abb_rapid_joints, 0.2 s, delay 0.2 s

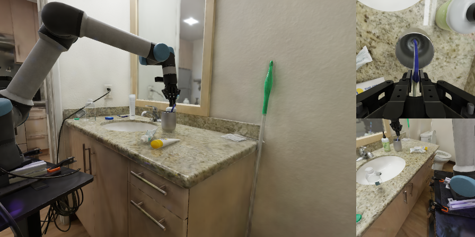R joints -232 -60 72 -107 -99 248, 516 -504 161, -8 -16 -98, 86 -51 1, 11. Camera -440 -732 230, 97 20 -15, 21 -98 3
MoveAbsJ [-231.8,-59.8,72.5,-106.8,-99.3,248.3], vmax, fine, tool0;
g_MoveTo 11.4;

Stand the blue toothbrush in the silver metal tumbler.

MoveAbsJ [-231.7,-59.1,74.2,-108.8,-99.3,248.4], vmax, fine, tool0;
g_MoveTo 3.0;
